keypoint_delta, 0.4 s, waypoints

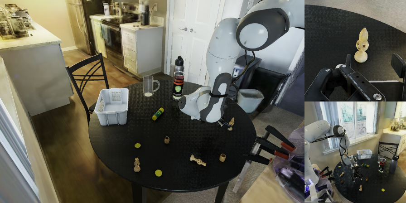R 432 655 773, 82 53 20, 24 -2 -97, 69. Camera 722, 0 55 84, 100 -1 0

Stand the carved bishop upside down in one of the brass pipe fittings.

R540525518499498500498502508
